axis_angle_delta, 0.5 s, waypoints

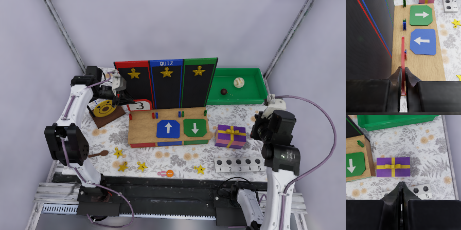R 226 -331 304, 82 -8 -57, -10 -99 0, 0. L 365 175 246, 12 -93 -35, -99 -11 -7, 5. Camera -148 -20 999, 51 1 -86, 4 -100 1

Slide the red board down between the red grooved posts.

left position: 0.0 0.0 -2.4; rotation: 0.63 0.77 0.06 0.6; gripper: 0.0
